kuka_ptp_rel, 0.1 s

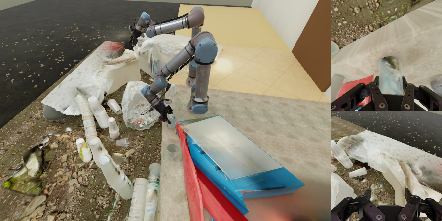R joints -93 -95 -101 -41 100 157, 631 -315 494, 54 15 -83, 38 -92 8, 87. L joints 89 -87 132 -93 -75 -163, 202 391 236, -65 28 -71, -39 -92 0, 61. Camera 192 1258 1171, 5 -72 -69, -100 -6 0

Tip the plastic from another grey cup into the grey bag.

R: GRIP(87.6)
L: PTP_REL {A1 -0.02, A2 -0.70, A3 -0.31, A4 0.53, A5 -0.13, A6 0.10}
L: GRIP(87.2)
